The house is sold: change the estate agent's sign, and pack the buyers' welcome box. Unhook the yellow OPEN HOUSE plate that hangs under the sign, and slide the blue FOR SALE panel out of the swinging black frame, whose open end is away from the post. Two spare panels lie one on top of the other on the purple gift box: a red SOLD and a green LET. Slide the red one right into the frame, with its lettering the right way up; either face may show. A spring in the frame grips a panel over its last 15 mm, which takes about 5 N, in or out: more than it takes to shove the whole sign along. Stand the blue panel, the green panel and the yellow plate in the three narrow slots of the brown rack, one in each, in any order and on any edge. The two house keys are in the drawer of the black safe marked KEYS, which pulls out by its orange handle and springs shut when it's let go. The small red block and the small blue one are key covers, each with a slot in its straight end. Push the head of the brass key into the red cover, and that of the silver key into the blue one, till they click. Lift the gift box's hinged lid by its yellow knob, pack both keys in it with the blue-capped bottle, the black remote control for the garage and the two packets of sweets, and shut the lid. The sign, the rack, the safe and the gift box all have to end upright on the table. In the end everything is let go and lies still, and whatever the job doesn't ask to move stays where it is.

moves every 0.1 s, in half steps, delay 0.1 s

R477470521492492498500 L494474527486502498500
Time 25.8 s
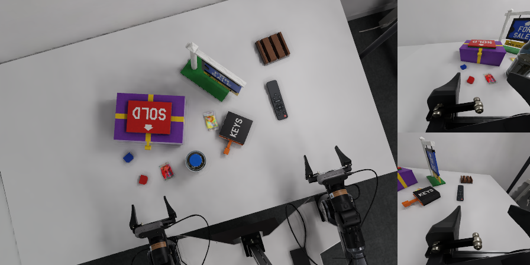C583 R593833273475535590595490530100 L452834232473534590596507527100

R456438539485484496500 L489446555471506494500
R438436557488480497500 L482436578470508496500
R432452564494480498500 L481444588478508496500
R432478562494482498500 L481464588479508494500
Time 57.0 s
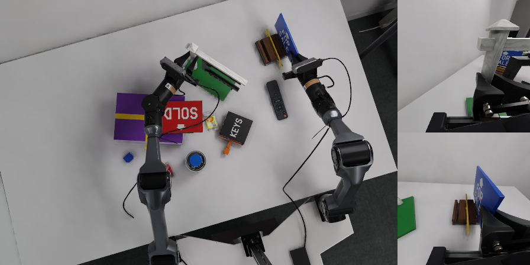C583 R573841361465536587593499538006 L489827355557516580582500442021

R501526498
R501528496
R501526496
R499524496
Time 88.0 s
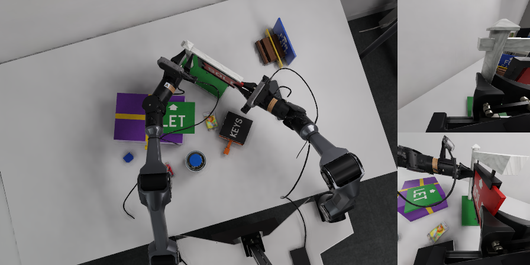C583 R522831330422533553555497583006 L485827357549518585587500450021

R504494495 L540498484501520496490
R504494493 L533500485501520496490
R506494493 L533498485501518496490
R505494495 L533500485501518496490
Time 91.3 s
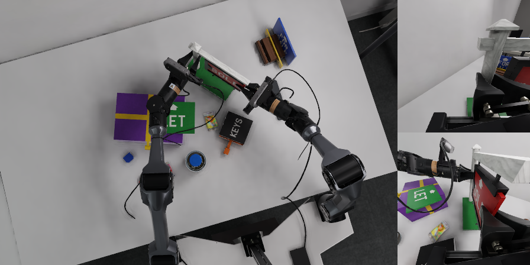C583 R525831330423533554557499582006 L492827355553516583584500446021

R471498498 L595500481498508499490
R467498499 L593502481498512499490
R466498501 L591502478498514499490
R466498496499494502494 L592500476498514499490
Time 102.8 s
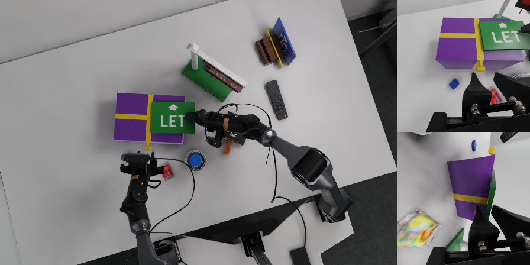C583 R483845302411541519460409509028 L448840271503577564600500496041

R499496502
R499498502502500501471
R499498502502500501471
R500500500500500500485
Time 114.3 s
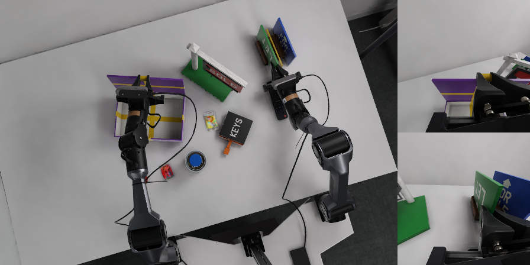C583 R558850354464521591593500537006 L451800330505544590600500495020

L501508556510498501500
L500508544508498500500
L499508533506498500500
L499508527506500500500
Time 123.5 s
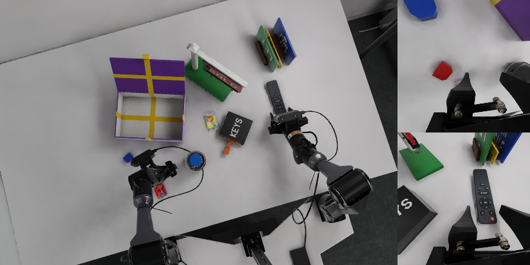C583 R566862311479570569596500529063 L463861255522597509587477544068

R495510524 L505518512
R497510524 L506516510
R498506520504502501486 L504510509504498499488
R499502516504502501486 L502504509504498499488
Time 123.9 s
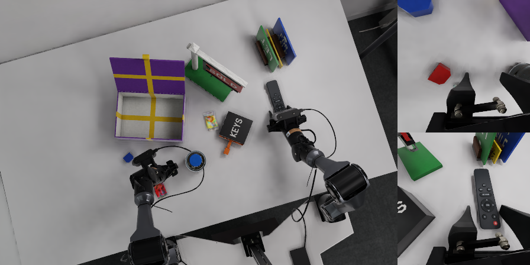C583 R565864313479570569596500529057 L463864255522597509586477545062

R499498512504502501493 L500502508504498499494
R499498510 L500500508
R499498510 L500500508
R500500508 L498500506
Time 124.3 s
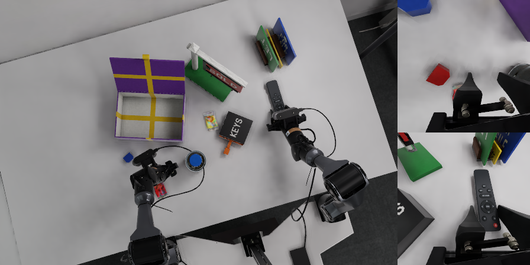C583 R565864314480569569596500528050 L464864256522597510586476545056

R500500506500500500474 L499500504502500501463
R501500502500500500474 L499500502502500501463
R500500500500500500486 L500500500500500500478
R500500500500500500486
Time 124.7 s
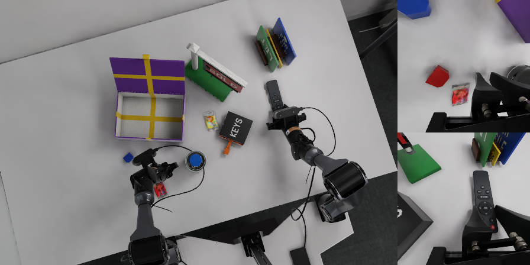C583 R565864315480569570596500528039 L463864257522597511586476545020

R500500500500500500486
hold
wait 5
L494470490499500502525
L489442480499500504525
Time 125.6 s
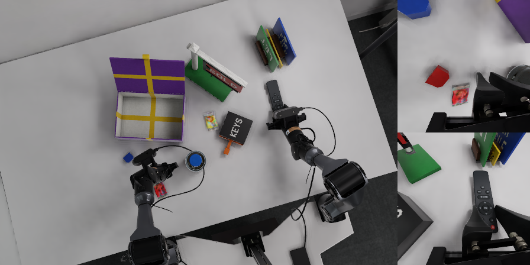C583 R565864315480569570596500528039 L464864256522597511586476545026

L485448458492504512535
L482468447488506520524
L483488443486506521511
L490496456487504515500
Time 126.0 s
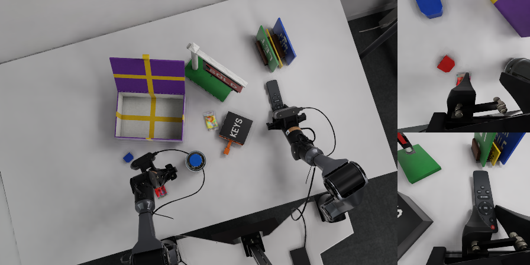C583 R565864315480569570596500528039 L461857250515599506589484544067

L488494461492504514500
L486488469494502513500
L485486471496502513500
L486488475496502513500
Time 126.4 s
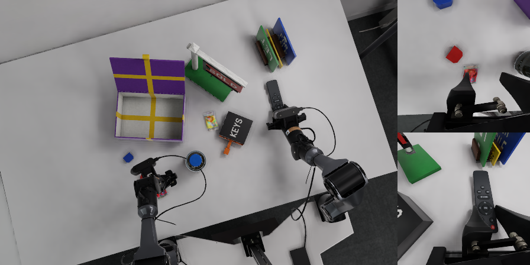C583 R565864315480569570596500528039 L460856245509600503590491543067

L488490476497504512500
L488490478497502512500
L488490478497502510500
L487490480497502510500
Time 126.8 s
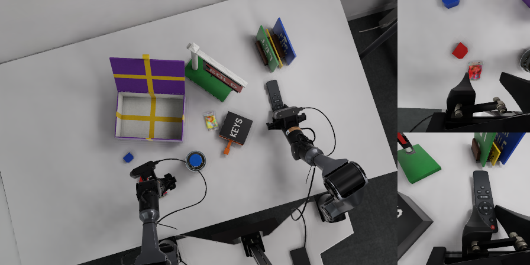C583 R565864315480569570596500528039 L458855243504600501590496542067

L492492483498502508500
L495494488498502506500
L496496493
L496496493
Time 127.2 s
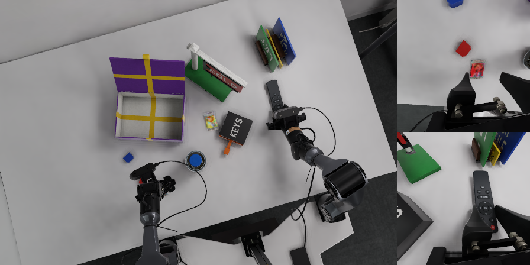C583 R565864315480569570596500528039 L458855241502600501591498542067

L496496493
L496496493
L497498495
hold
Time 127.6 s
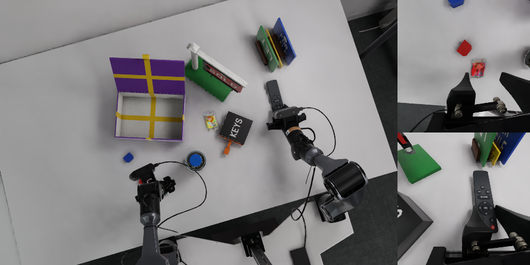C583 R565864315480569570596500528039 L457854241501600501591499541067

hold
hold
L500520500498502499500
L498536499
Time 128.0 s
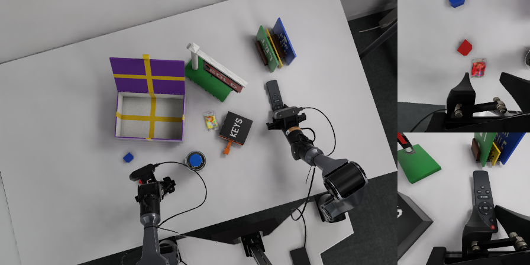C583 R565864315480569570596500528039 L457854240501600500591500541067

L498544501499504502500
L498538506
L497532510
L497528510
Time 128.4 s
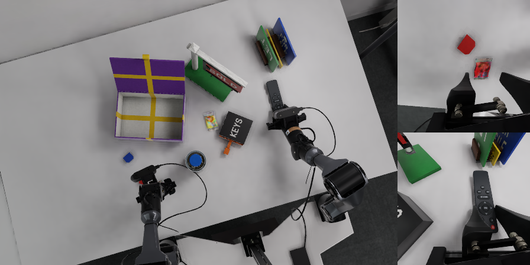C583 R565864315480569570596500528039 L457860239500600498592501540067

L497526510
L498524508
L498524508
L498524508
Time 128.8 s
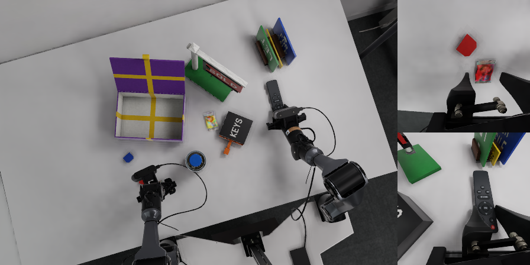C583 R565864315480569570596500528039 L457863239500600499592501540067

L498522508
L498516508502502499489
L498510508502502499489
L498506508500502500494
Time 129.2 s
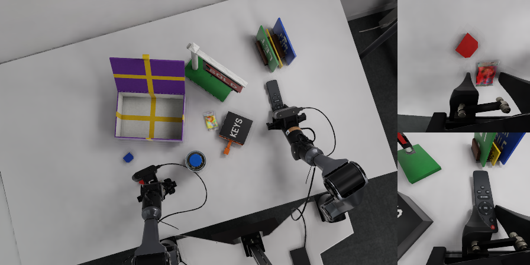C583 R565864315480569570596500528039 L457866239500600499592501540057

L498506506
L498506506
L498504508
L498502508502500499463
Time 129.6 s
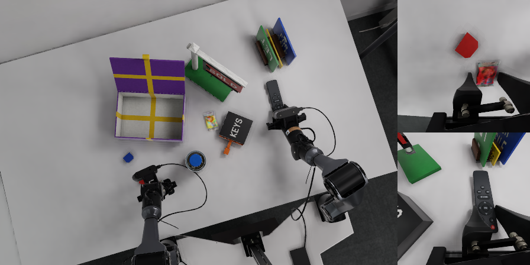C583 R565864315480569570596500528039 L457866239500600498592501539057

L498502508502500499463
L500502506502500501478
L499502504502498501480
L499502504502498501480
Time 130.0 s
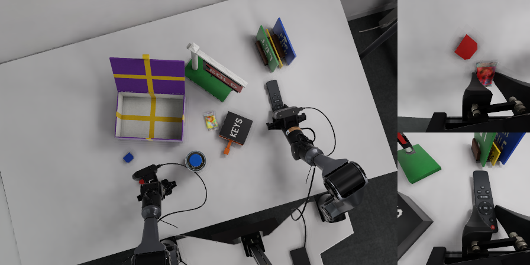C583 R565864315480569570596500528039 L457866239500600498592501539040

L501502504502498501481
L501500502
hold
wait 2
L503472505498502499490
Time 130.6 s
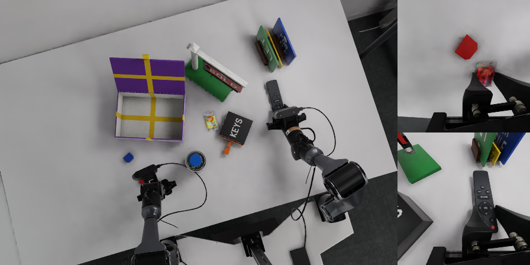C583 R565864315480569570596500528039 L457866239500600499592501539040

L506444508
L510438532498510499490
L514442548498516501490
L512456551498518501490
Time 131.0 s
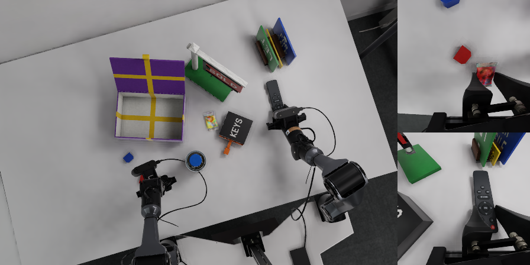C583 R565864315480569570596500528039 L458859247500600501593500537040

L501448563505518505490
L487434573510518509490
L476424585515518513490
L470422589517518515490
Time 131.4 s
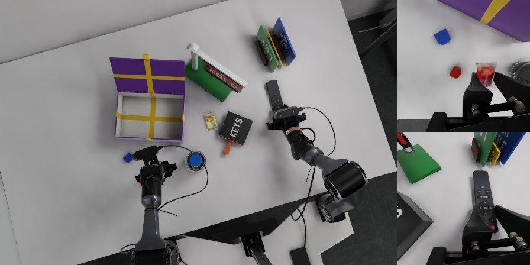C583 R565864315480569570596500528039 L456850261496599510595501530040

L471436579513516514490
L472448569509512511490
L474456561506510510490
L474464561504510507490
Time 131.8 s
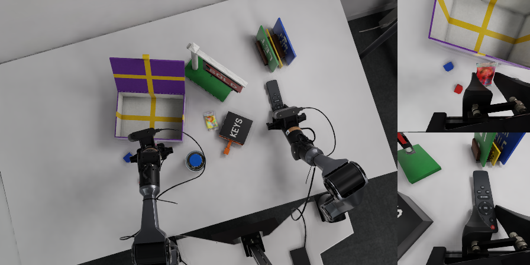C583 R565864315480569570596500528039 L452842277491598520597504523040

L471470565504512507490
L471474565504512507490
L471482567504512509490
L471490567504512509490
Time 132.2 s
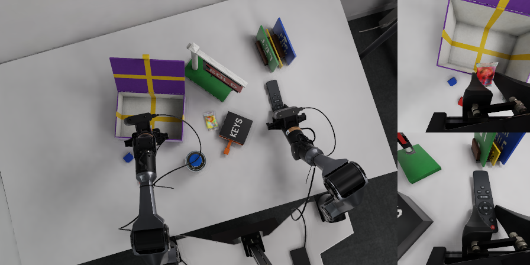C583 R565864315480569570596500528039 L448839290489596525598506518040

L471496565502512509490
L469504564502512509490
L467510565503514511490
L466512561503514511490
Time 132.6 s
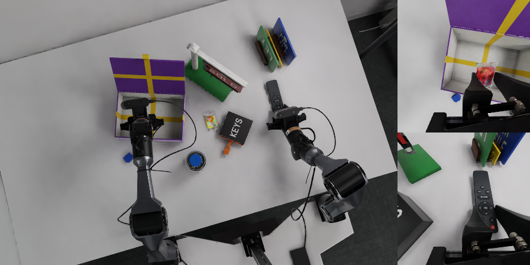C583 R565864315480569570596500528039 L443842303487595528599510512040

L462516562508516515490
L457516563512516518490
L464510548512514518490
L475518530507508512490
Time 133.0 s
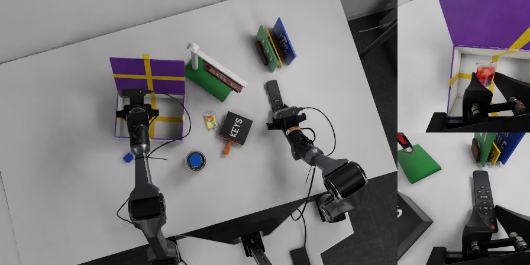C583 R565864315480569570596500528039 L437848313483593533598517505040

L485522517505504505490
L491524510
L493522504
L496512499
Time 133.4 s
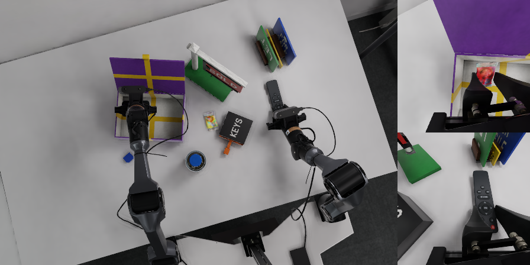C583 R565864315480569570596500528039 L435854316482592535598518503040

L497508497
L497506497
L497506497
L497508497
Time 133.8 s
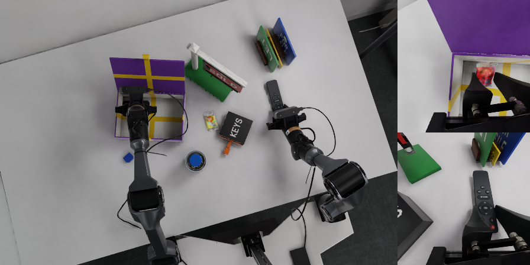C583 R565864315480569570596500528039 L435857316482592536598518503040

L497508497
L497508497
L497504495
L497498495
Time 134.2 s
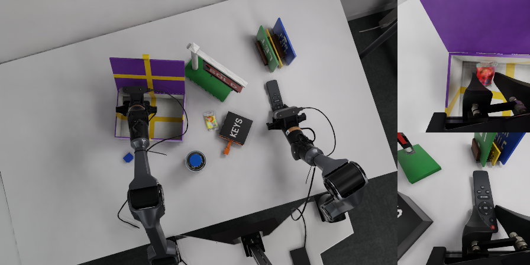C583 R565864315480569570596500528039 L435860317482592535598519503040

L495492495
L497488495
L498488493
L498488493
L499488496
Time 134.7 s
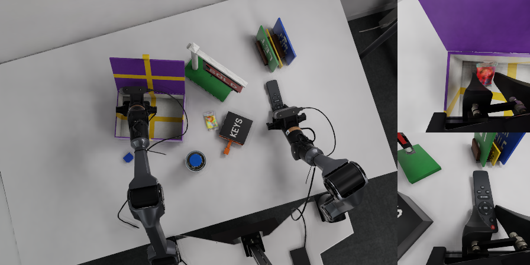C583 R565864315480569570596500528039 L435861317482592535598519503040

L499488496
L499490496
L499492496
L499498496
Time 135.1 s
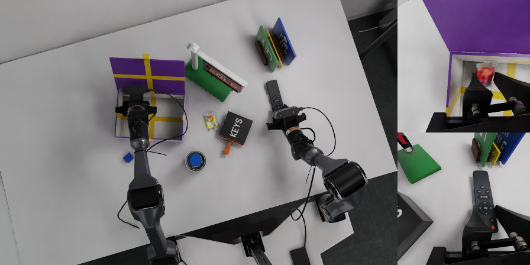C583 R565864315480569570596500528039 L435859317481591536598519503040

hold
hold
hold
hold
R501478498 L500500500500500500514
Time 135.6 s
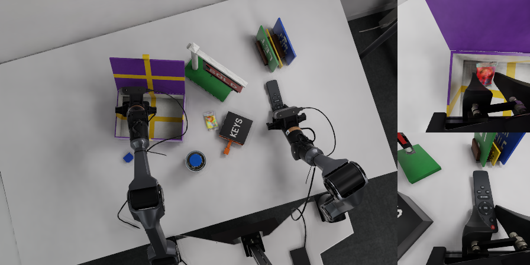C583 R565864315480569570596500528039 L435859316481592535598519503040

R502458494 L500500500500500500510
R485450487503494497490 L504472495500500500506
R467450484509488496490 L507442490
R468464489509490496490 L507444491
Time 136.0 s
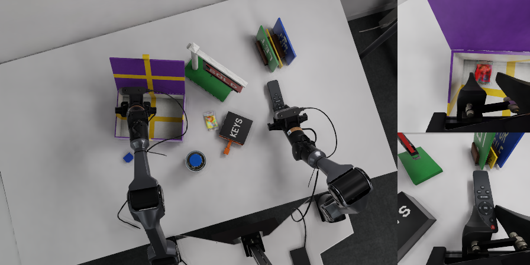C583 R564859313480568570596498529039 L435856315481592534598519503049

R466472486510486494490 L523440492499498496500
R467472484512486493490 L542438491496494491500
R471472485514486494490 L546444490497492489500
R475470485515486492490 L568454494499488481500
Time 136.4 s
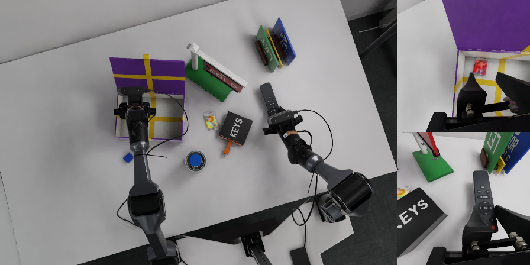C583 R558856311476566571593493537039 L437847312481593531598518506049

R481470480513486489490 L584466497500484477500
R483470479513488489490 L588476498499482475500
R486468475513488489490 L592472499501480473500
R486466475515488490490 L592468497504480472500
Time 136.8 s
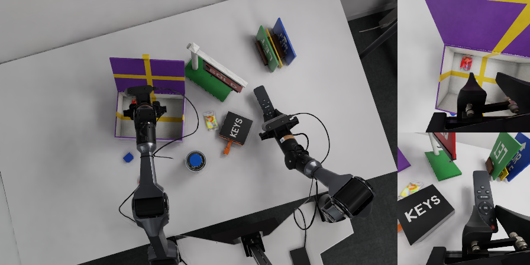C583 R555852307474563573589485544039 L449843311489595528599507515049

R486468475515486492490 L590464499505480474500
R486466475515486492490 L589458494506482473500
R484466475515488492490 L588454492506482473500
R484464475515488490490 L584452489508482473500
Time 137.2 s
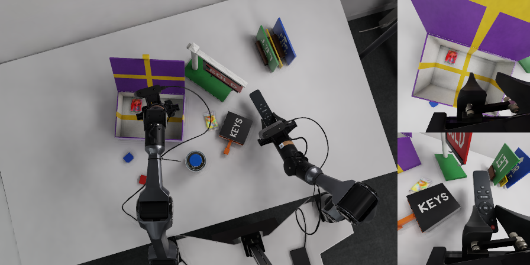C583 R552848303472559575584477550039 L462837310498596530596494527049

R484464477515488490490 L583448484506482473520
R484464477517488492490 L583448480506482473520
R484464477517488492490 L580450475504484472510
R480462476517488492490 L579450472501484473500
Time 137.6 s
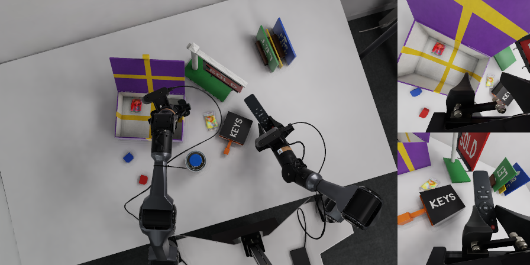C583 R549844300469556577579470553039 L472829307505594533592482535069

R477460477517488492490 L577448470501486473500
R475460478517490492490 L576450467501486473500
R470456481516490494490 L578450468502486471500
R463450483518490495490 L582454467502486471500
